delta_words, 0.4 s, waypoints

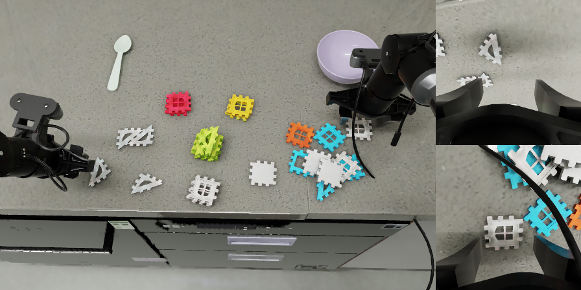R 274 680 393, -8 99 7, -99 -9 10, 66. L -298 624 291, 14 89 43, -98 5 22, 62. Camera 715, -3 89 45, 100 3 0

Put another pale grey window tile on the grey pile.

R right 4 down 4 tipright 1 open 1 L right 0 tipaway 0 open 1
